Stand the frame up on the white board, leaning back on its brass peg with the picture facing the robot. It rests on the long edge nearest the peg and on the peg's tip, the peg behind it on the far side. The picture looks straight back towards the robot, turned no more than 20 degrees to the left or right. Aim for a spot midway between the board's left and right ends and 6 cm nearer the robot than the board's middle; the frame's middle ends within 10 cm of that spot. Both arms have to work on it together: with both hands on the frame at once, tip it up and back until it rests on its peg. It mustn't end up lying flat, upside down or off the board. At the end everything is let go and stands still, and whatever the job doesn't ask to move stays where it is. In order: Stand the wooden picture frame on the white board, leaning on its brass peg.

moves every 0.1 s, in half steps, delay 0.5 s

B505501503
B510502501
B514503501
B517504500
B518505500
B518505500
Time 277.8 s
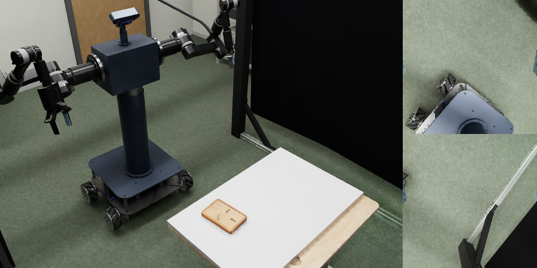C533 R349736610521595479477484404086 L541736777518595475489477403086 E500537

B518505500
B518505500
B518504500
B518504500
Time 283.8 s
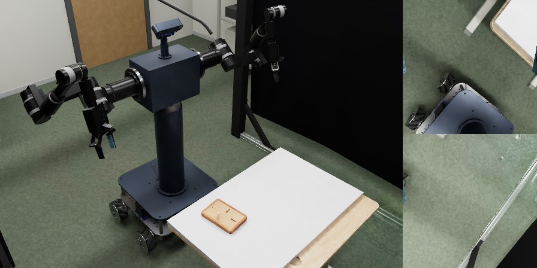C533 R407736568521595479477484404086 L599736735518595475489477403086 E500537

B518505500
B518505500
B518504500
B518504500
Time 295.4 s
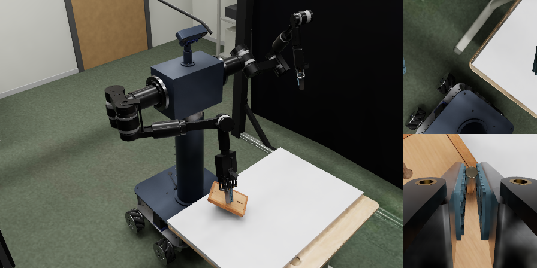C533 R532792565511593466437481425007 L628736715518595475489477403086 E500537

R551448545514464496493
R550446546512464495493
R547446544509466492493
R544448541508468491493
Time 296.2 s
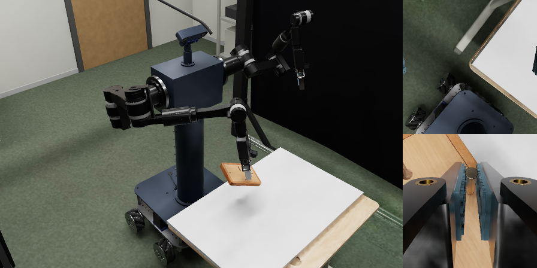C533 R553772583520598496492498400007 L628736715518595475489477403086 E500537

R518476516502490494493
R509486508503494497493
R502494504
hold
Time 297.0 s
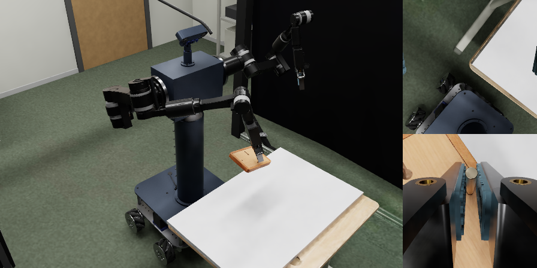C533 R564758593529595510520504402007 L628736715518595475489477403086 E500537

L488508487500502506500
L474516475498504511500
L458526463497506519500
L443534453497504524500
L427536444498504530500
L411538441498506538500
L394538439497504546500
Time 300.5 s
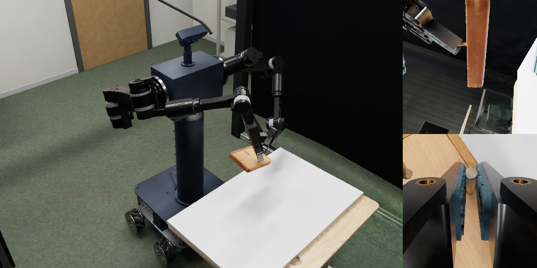C533 R565758594529595510521504402007 L570767629456481412468595496086 E500537

L472496438
L451488407
L454486425
L477494469
L494498495
hold
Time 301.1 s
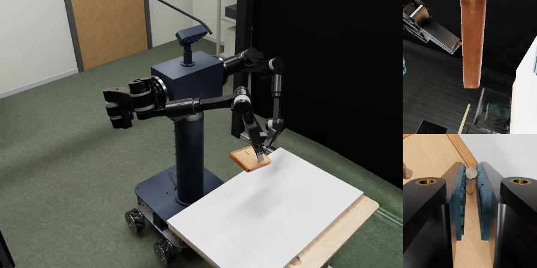C533 R565758594529595510521504402007 L569768625456482412467594497086 E500537

hold
hold
L503496500501500498460
L503490500500500500460
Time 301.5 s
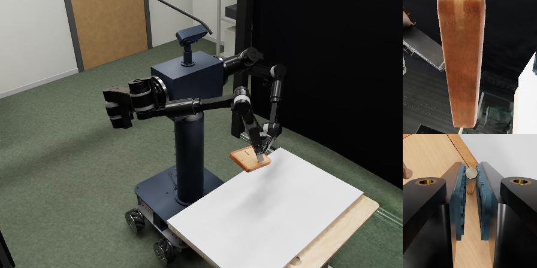C533 R564758594529595510520504402007 L561766613456481412467594497086 E500537

L503494500500500500460
L500498500500500500460
R500500500500500500523 L500498500500500500465
R500500500500500500523 L502500501500500500479
R500500500500500500521 L500500500500500500480
R500500500500500500506 L500498500500500500480
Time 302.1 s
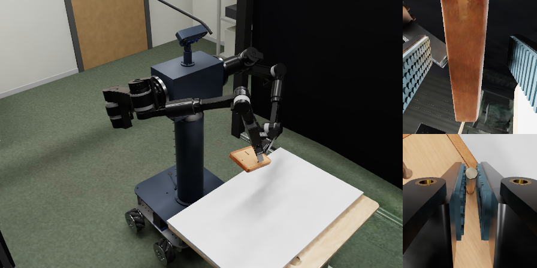C533 R564758594529595510520504402007 L563766613456482412468595497046 E500537

hold
hold
hold
R498498499500500500513
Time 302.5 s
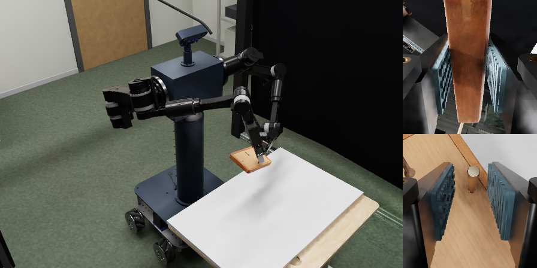C533 R564758594529595510520504402026 L563767613456483412468595497021 E500537

R496498499503502500513
R493494499507506498521
R489490498508506497514
R484488494511508496521
R480486493515512498514
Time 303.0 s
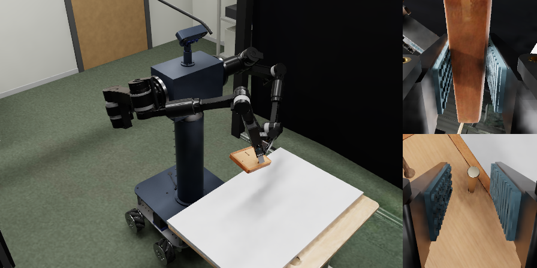C533 R564758594529595510520504402030 L563767613456483412468595497021 E500537

R478484494515514498512
R478484494515514498505
R478482494517512496500
R477482493517512496500
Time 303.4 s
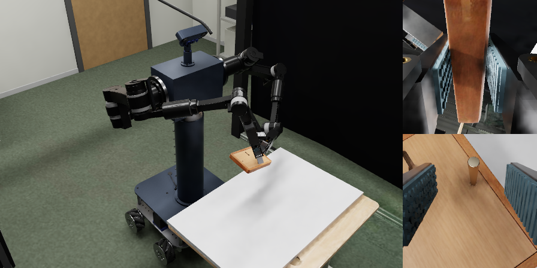C533 R562756593531594514517509402052 L563767613456483412468595497021 E500537

R477484493515512498500
R478484492515512498500
R480484493517514496500
R478482494517514496500
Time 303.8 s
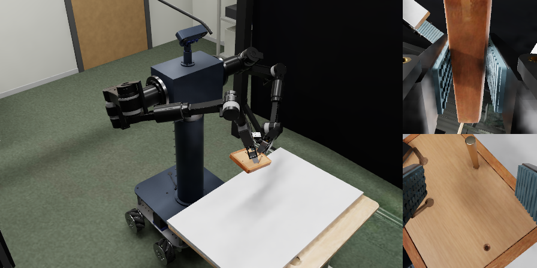C533 R558753592535591521507520402064 L563767613456483412468595497021 E500537

R477484493517512496500
R477484493517512496500
R477484493515514498500
R477482493515514498500
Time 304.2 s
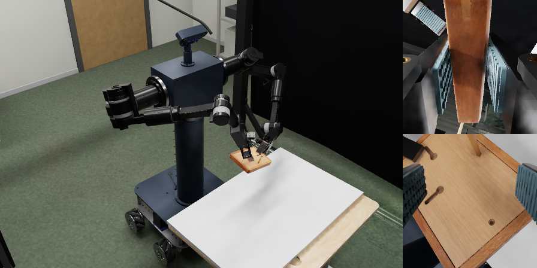C533 R553749591539587529499532405064 L563767613456483412468595497021 E500537

R488490495508506497500
R488492495508508497500
R481488497515512498500
R480490493520514496500
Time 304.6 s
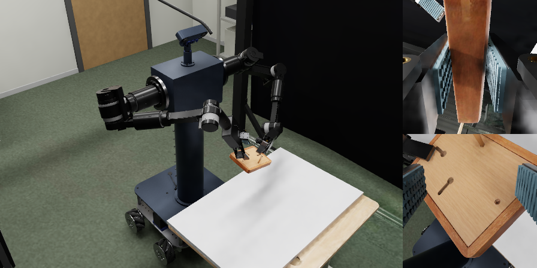C533 R549745590545582535491543410064 L563767613456483412468595497021 E500537

R480496493521518494500
R481504494524520494500
R484508494525520496500
R484514494528522495500
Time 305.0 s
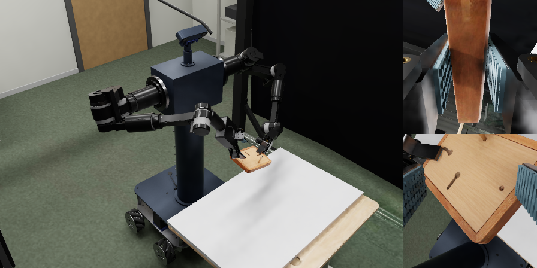C533 R545743590549578539485552416064 L563767613457483412468595497021 E500537

R484518494529522494500
R484518491529524494500
R484518491529524494500
R484518494529524494500
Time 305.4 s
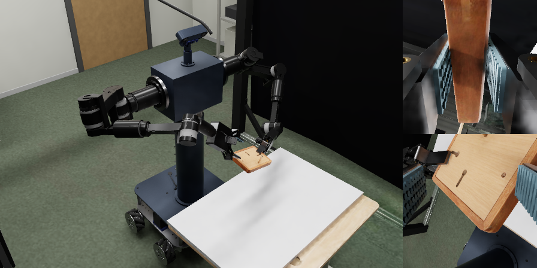C533 R541742589558569544477566428064 L563767613457483412468595497021 E500537

R484520494530524497500
R483520493530524497500
R484518494529522494500
R491512495517514496500
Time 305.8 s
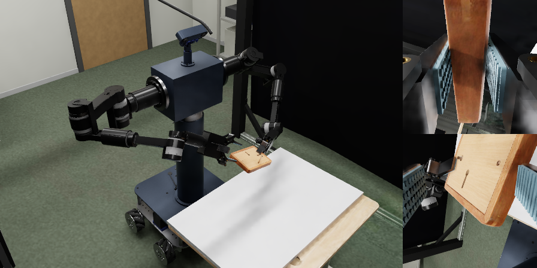C533 R539746588568556547470580449064 L563767613457483412468595497021 E500537

R494512498515512498500
R494514498520516496500
R498516499518514497500
R505516504514510499500
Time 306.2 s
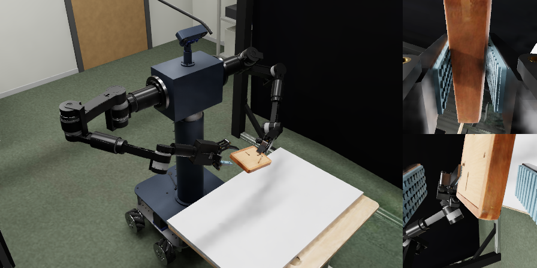C533 R535749587579542545466590474064 L563767613457483412468595497021 E500537

R509510505508506499500
R512506505
R512504505
R509504505
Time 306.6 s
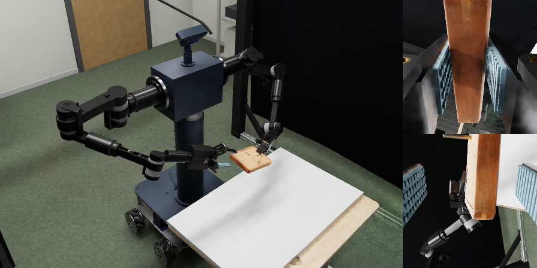C533 R534752586584534541467594490064 L563767613456483412468595497021 E500537

R505502504
R505502504
R506502502
R507502504
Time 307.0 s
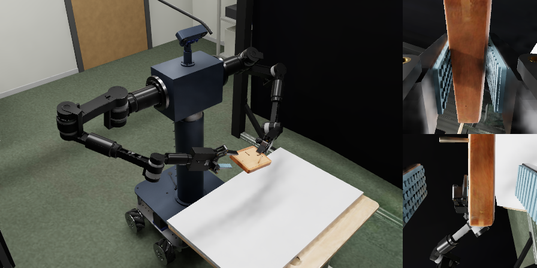C533 R536754588586531540468595496064 L563767613456483412468595497021 E500537

R507502504
R506502502
R504502501
R504502501
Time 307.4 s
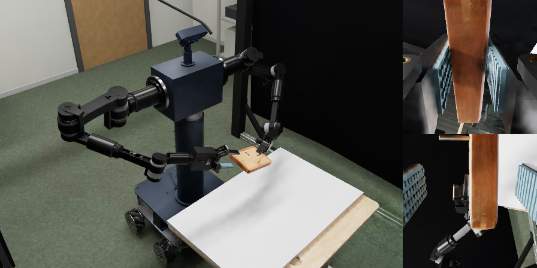C533 R538754589586531540468595496064 L563767613456483412468595497021 E500537

hold
R503500503
R503500503
R504502501
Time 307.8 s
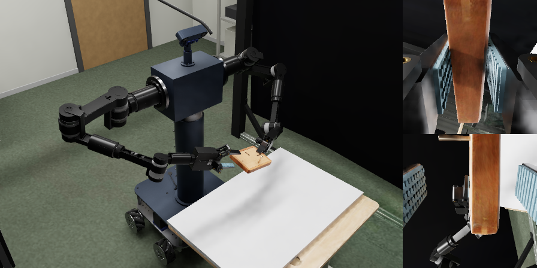C533 R539755589586531540468595496064 L563767613456483412468595497021 E500537

R504502501
R503500503
R503500503
R504502501
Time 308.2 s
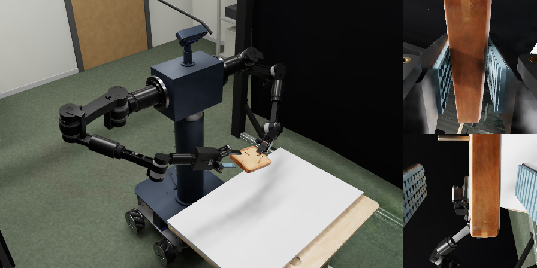C533 R540755590586531540468595496064 L563767613456483412468595497021 E500537

hold
R503500503
R503500503
R504502501
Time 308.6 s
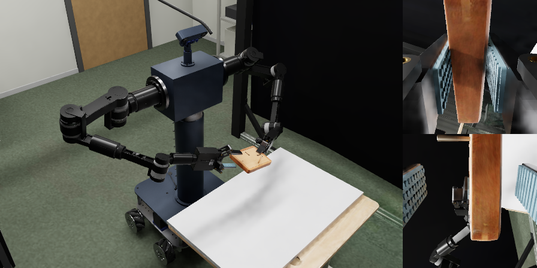C533 R540755590586531540468595496064 L563767613456483412468595497021 E500537

R503500500
hold
hold
hold
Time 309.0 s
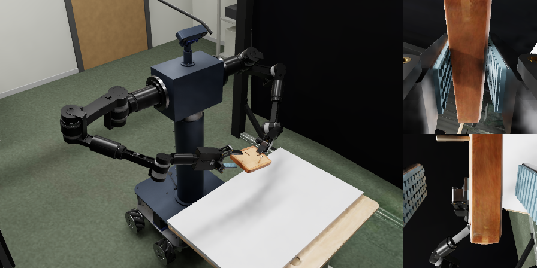C533 R541756590586531540468595496064 L563767613456483412468595497021 E500537

R496508499500500500471
R493518499500500500471
R496512499500502500460
R499502502500502500465
R500500500500500500479
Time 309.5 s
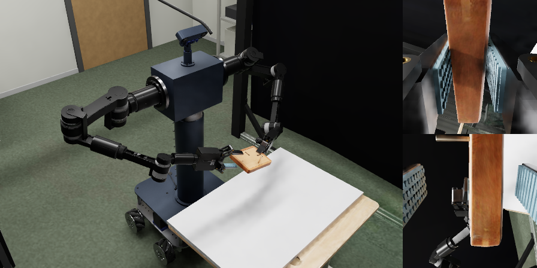C533 R542756591586531540468595496064 L563767613456483412468595497021 E500537

R500500500500498500480
R500500500500500500480
R500506503506502502490 L500504503505502504490
R502512504510502506490 L502508504509504508490
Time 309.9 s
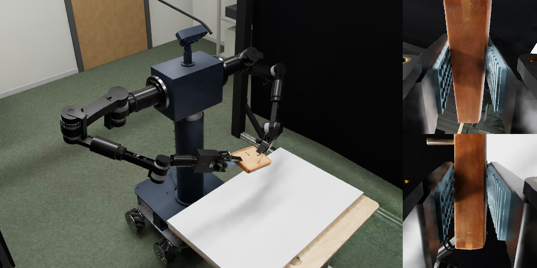C533 R541758590586531539467594496021 L563766613456483412468595497021 E500537

R502518507515504510490 L505514504516506512490
R503522508519506511490 L506518505521506513490
R503526508521506513490 L508518507522506514490
R505526507522506514490 L508518507524506515490
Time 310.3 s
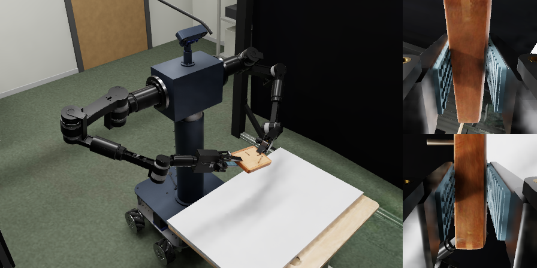C533 R541759590586531539467594497021 L563767613456483412468595498021 E500537

R503514503512502508490 L506510502512504508490
R503514505511502509490 L506512502512504508490
R505522507519506514490 L506518502522506514490
R506526505524506515490 L509518502524506515490
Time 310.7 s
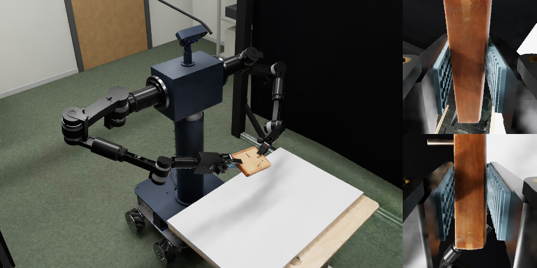C533 R541763591585533540460591511021 L564770614454491412460591511021 E500537

R507528504524504515490 L510520501524506515490
R506526502524504515490 L510520498524506515490
R506524502522504514490 L510520498524506515490
R509524502522504514490 L510518498524504515490
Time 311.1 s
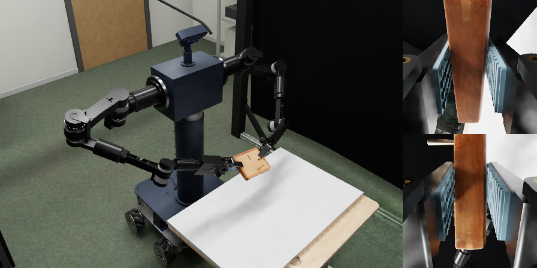C533 R542767592584535541452584525021 L565773615451498413453584525021 E500537

R510526501524504515490 L510518498524504515490
R510526498522502517490 L510520495524504515490
R508524499524502518490 L510520495525504517490
R508524499524502515490 L510520495522504517490
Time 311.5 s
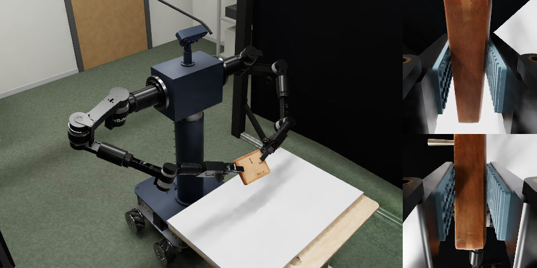C533 R544773592582538544444572542021 L567777615446508416444572542021 E500537

R510524498522502514490 L511520494521504516490
R510524498524502515490 L509518492524504515490
R510522495524502515490 L509518492524504515490
R510522495521502516490 L511520491522504517490
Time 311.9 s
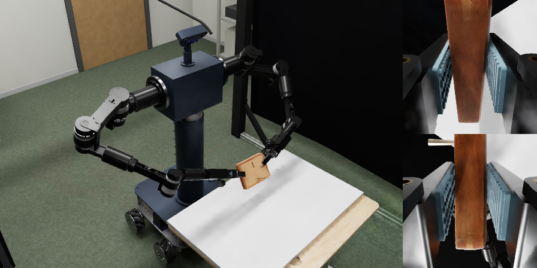C533 R545779592578539549438554556021 L569782615442516420438555556021 E500537

R511522496521502516490 L511520491522502517490
R511522496522500514490 L509520489524502515490
R510520495522500514490 L509518489521502516490
R507512498512500508490 L505510494512502511490
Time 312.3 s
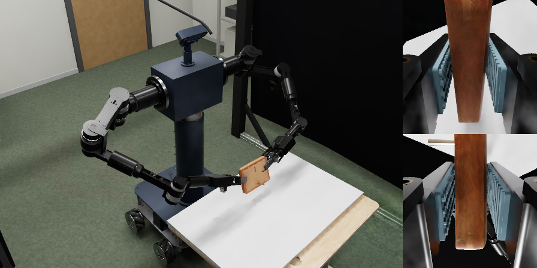C533 R547784590575539554434536566021 L571786614438523425434536566021 E500537

R507510498512500508490 L504510493512502508490
R508514497515500510490 L507514492516500512490
R506512500512500508490 L505512494515500510490
R505510497512500508490 L505510494513502509490
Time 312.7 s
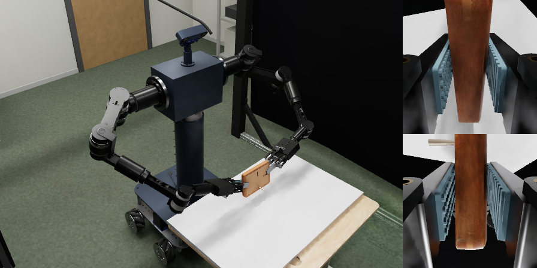C533 R549790589571539559432515572021 L573791612433527431432515572021 E500537

R507510495513500509490 L505510494512500511490
R507510498511500509490 L504510493511500509490
R506508500509500508490 L505508494512500508490
R504506498510500506490 L505506494509500508490
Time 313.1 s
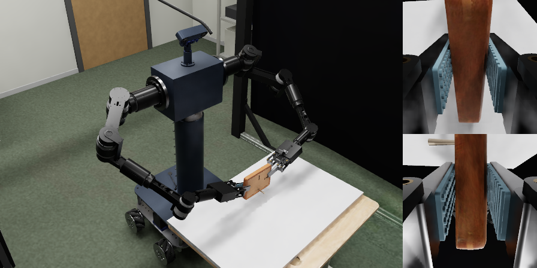C533 R551792588569537562432503573021 L575793610430529434432503573021 E500537

R505506497509500505490 L504508495509502508490
R506506500509500505490 L501506496509502508490
R504504498506500505490 L501506496508500507490
R504502498506498505490 L503506497507500504490
